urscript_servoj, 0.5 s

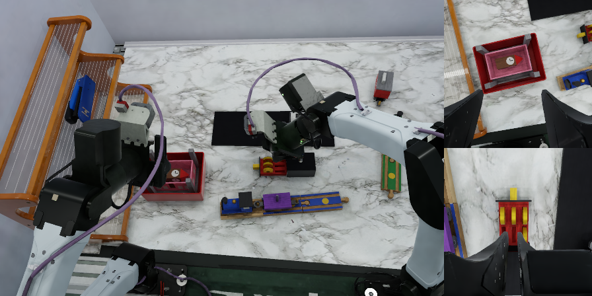R joints 36 107 77 -35 -30 -51, 300 -5 69, -2 63 -78, 100 6 2, 12. L joints -13 41 56 -55 -1 -2, 201 259 221, 75 -15 -64, -18 -98 1, 70. Camera -128 5 865, 49 14 -86, 8 -99 -12
servoj([0.6288, 1.8592, 1.3388, -0.6100, -0.5215, -0.8936]) # right
rq_move(218) # right
servoj([-0.2345, 0.7073, 0.9845, -0.9653, -0.0226, -0.0271]) # left
rq_move(45) # left

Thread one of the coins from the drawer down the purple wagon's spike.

servoj([0.6433, 1.8874, 1.3180, -0.5406, -0.5114, -0.8693]) # right
rq_move(221) # right
rq_move(44) # left
